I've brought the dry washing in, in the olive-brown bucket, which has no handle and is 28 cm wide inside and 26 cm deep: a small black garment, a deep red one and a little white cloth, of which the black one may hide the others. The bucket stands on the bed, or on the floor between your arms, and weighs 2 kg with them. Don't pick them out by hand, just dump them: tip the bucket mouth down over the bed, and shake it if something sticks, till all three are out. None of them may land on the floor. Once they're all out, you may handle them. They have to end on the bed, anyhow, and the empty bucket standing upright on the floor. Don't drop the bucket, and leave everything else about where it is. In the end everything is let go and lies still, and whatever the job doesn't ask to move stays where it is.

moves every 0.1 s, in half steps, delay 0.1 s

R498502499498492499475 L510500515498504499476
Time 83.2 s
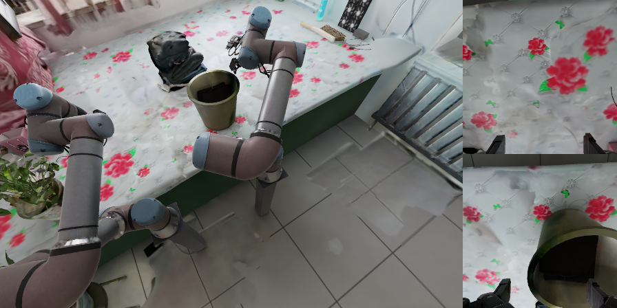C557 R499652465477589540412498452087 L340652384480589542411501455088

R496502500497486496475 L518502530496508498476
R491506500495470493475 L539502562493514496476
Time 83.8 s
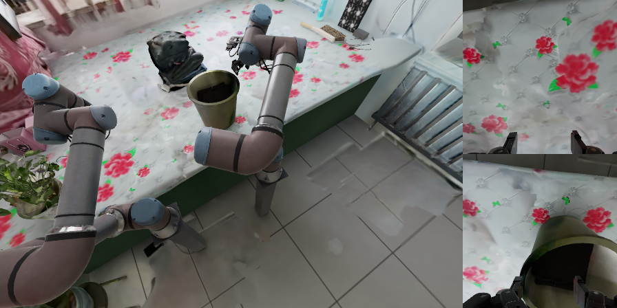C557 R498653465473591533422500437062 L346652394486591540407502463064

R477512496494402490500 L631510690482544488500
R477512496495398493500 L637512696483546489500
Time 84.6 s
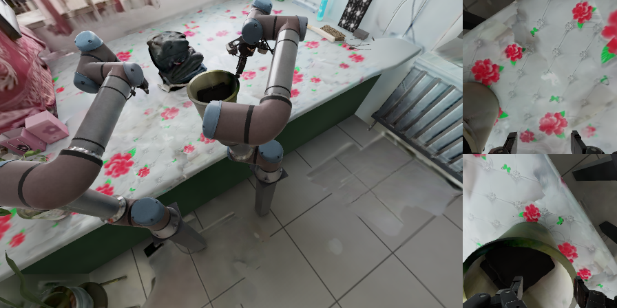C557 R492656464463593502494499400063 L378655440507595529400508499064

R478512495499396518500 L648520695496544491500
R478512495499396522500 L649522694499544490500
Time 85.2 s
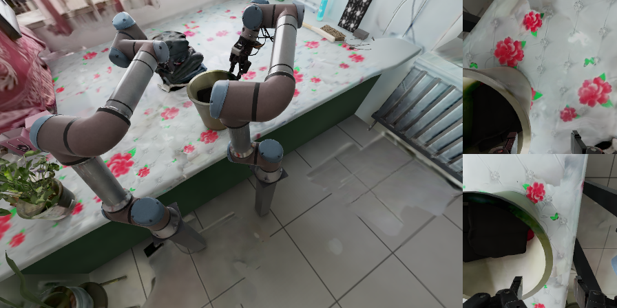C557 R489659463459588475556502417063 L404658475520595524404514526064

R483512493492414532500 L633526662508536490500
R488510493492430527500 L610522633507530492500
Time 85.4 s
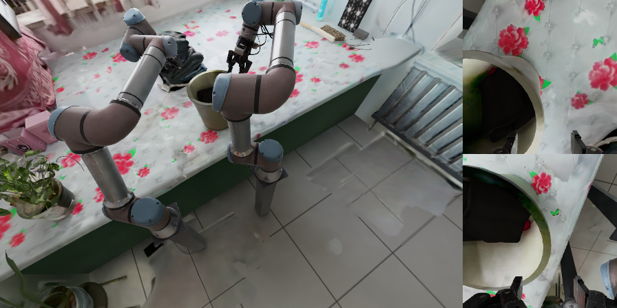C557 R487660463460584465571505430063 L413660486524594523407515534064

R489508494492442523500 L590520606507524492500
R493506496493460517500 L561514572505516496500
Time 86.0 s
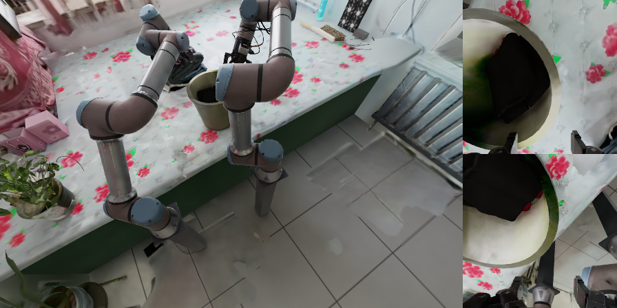C557 R486661462463578450587512453063 L426662501530593523413517545064

L503500504
L502500501
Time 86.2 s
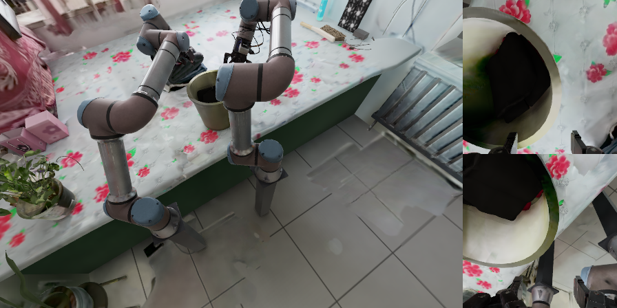C557 R486661462463578450588512453063 L426662502530593522413517546064

L502500501
hold
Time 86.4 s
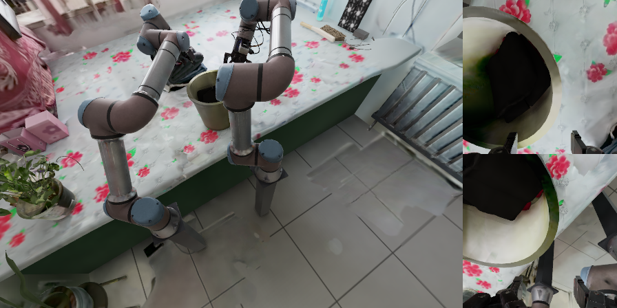C557 R486661462463578450588512454063 L426662502530593522413518546064

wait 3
R499522502 L499520502
R500542504 L501540503
R502578505 L502576505
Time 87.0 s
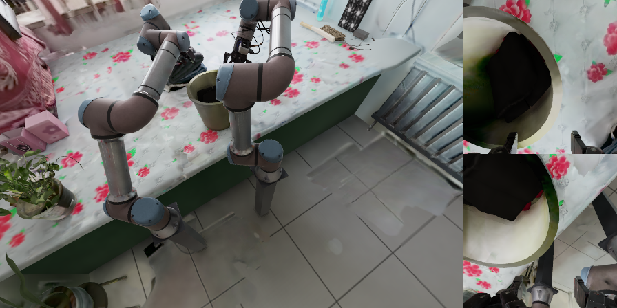C557 R486661462463578450588512454063 L426663502530593522413518546064

R501606507 L502604508
R502628508 L502624508
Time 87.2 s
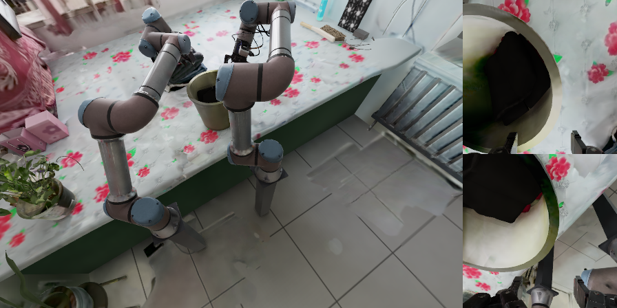C557 R486665463463578450588512454063 L427667502530593522413518546064

R502642508 L502638508
R502634505 L502630505
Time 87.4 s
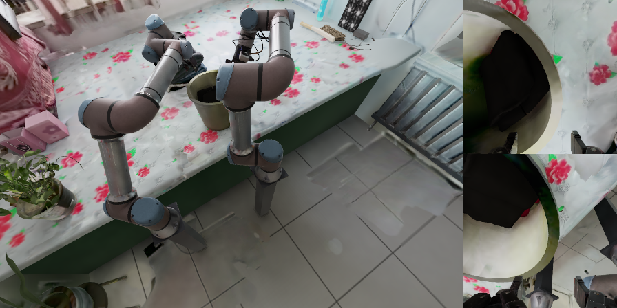C557 R486673463463578450588512454063 L427674503530593522413518546064

R501622503 L500622504
R502598501 L499598502
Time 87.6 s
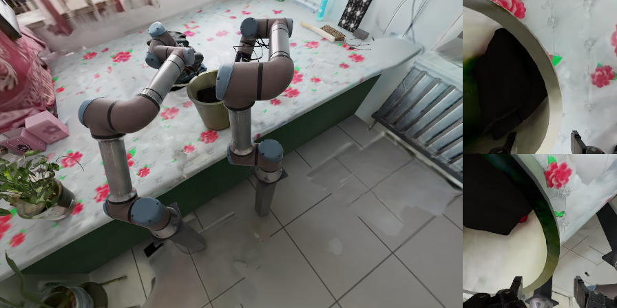C557 R486681464463578450588512454063 L427682503531593522413518546064

R500576500 L497576501
R501552498499500502485 L498554499500500500485
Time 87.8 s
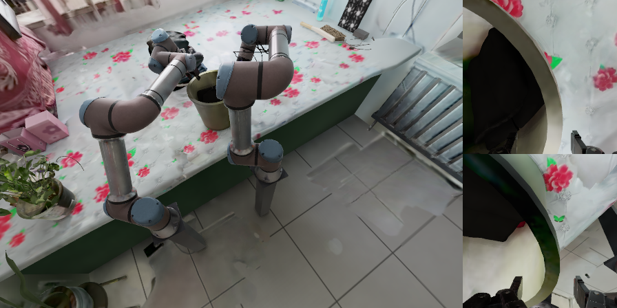C557 R486687464463578450588512454063 L427688503531593522413518546064

R501536498500500500485 L498536499500500500485
R501522498500500500460 L498522499500500500460
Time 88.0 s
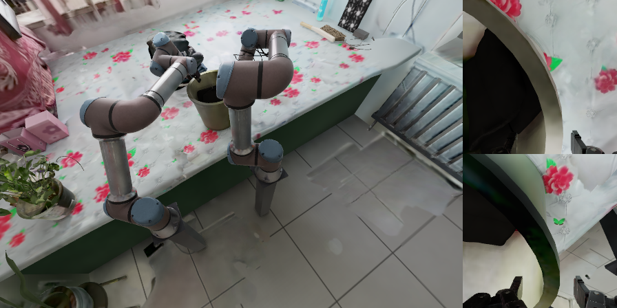C557 R486691464463578450588512454063 L427692503531593522413518546064

R500512500500500500460 L499512502500500500460
R500506500500500500460 L499508502500500500460
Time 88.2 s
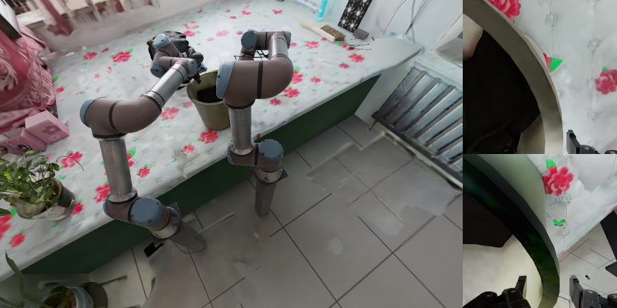C557 R486692464463578450588512454050 L427693503531593522413518546051

R500504500500500500460 L499504502500500500460
R500502500500500500463 L500504500500500500462
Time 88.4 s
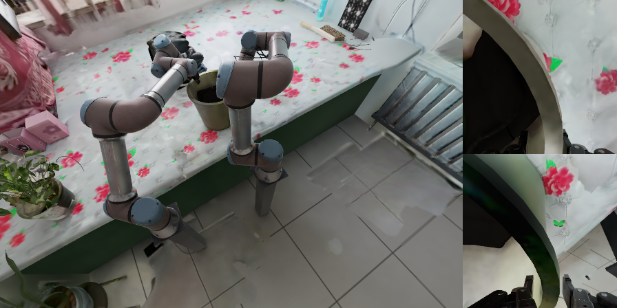C557 R486693464463578450588512454031 L427694504530593522413517546032

R500502500499500502474 L504502497500500500475
R500500500499500502474 L504502497500500500475
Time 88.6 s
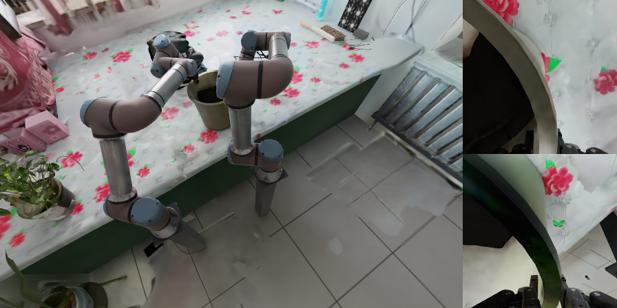C557 R486693464463578450588512454026 L426694504530593522413517546026

R500500500499500502474 L504500497500500500475
L504500497
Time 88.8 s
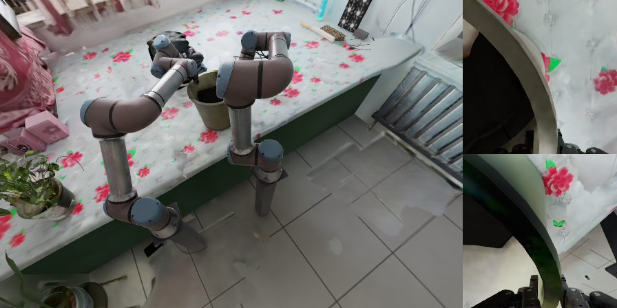C557 R486693464463578450588512454026 L426694504530593523413517546026

L504500497
L504500497
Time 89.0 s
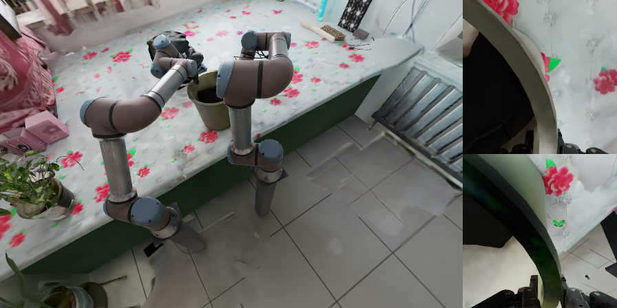C557 R486693464463578450588512454026 L426694504530593523413517546026

L504500497
L504500497
L504500497
L504500497
L504500497
L504500497
L504500497
L504500497
L504500497
L504500497
L504500497
L504500497
L504500497
L504500497
R496484495500504500490 L505484503500506500490
R491470491502510501490 L508468507500510500490
R474452481503520506490 L506434519503522506490
R458438472508530511490 L505404532508530511490
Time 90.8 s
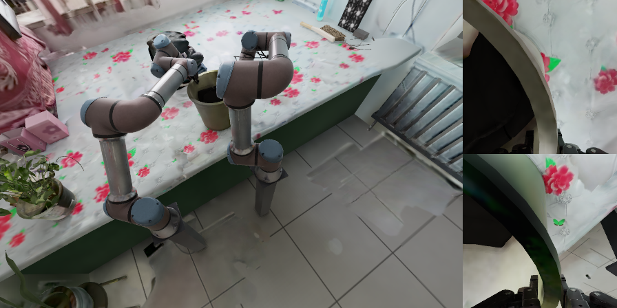C557 R486692463462578450587512453026 L427693504530593522414517547026

R420444467520546527490 L496360553519546524490
R386458463531558540490 L490330568530558537490
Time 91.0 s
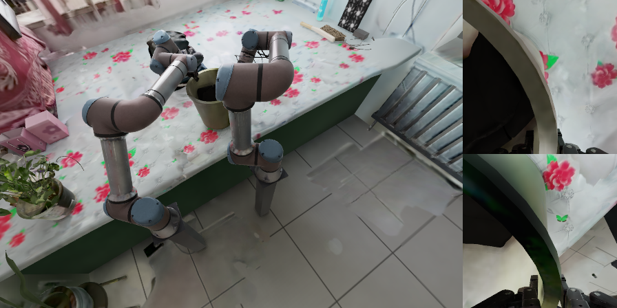C557 R484689462458578453584514448026 L427689506530593521416515552026

R359480475546566550490 L493312571544566549490
R340500488556570556490 L497300572556570556490
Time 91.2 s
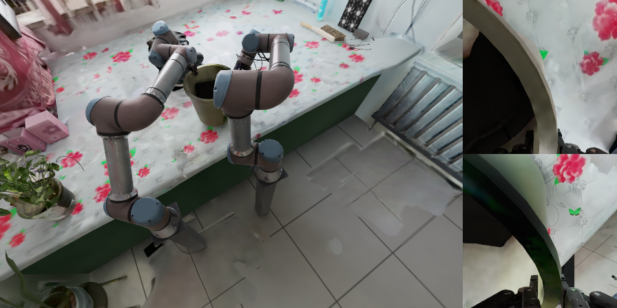C557 R478686459448577463576523440026 L426680510526594523422506562026

R341502511567572557490 L515290561567570557490
R351502530569568554490 L532284550573570554490
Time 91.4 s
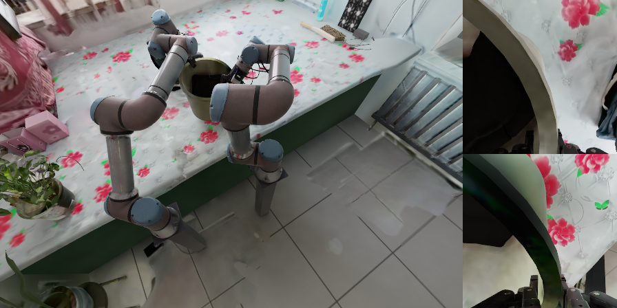C557 R468686459435574480563538433026 L426669514519593530432491573026

R384494528557552542490 L530328532558554541490
R405474539556548535490 L547318519559552534490
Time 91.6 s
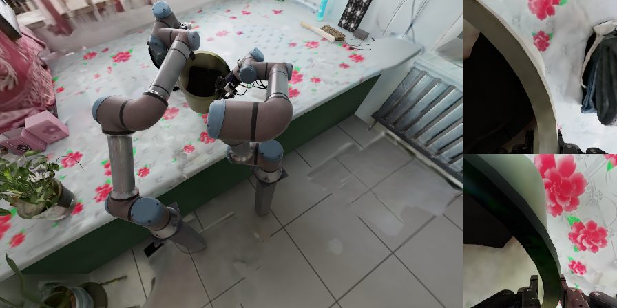C557 R459688461426568501548554431026 L428658518514591540445473579026

R434470530543534526490 L538364509543536521490
R442462539542536523490 L552348506548540521490
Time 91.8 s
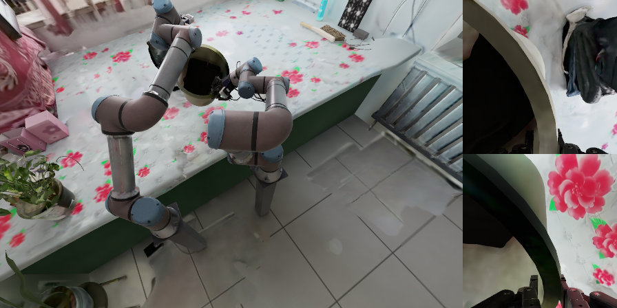C557 R453687463422561516537564433026 L430649520512587549457461581026

R455462532535530519490 L540382501538528514490
R460448553542534519490 L556358498544534515490
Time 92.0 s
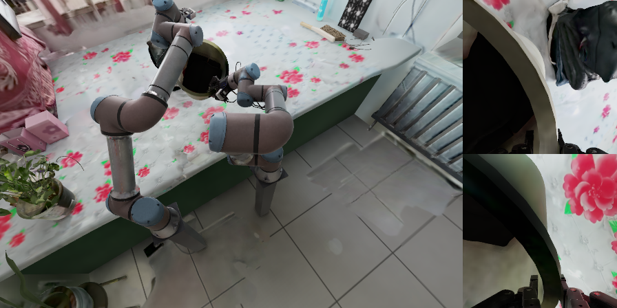C557 R450685466421556527529572437026 L433641520513583555465452580026

R466434570551540519490 L569336495551540514490
R477416597561546517490 L584310492560546515490
